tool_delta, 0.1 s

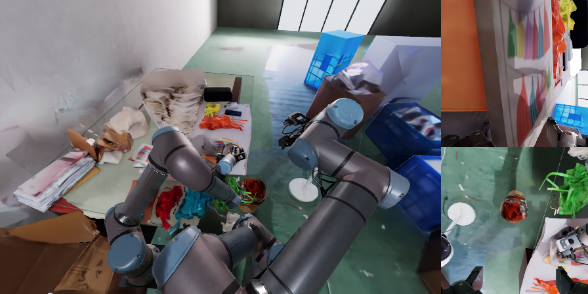R 309 502 488, 2 88 48, -100 0 4, 88. L 108 859 760, 27 56 78, 18 -83 53, 67. Camera 923, 1 72 69, 100 -1 0

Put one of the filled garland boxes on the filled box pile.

L501513489491500500481
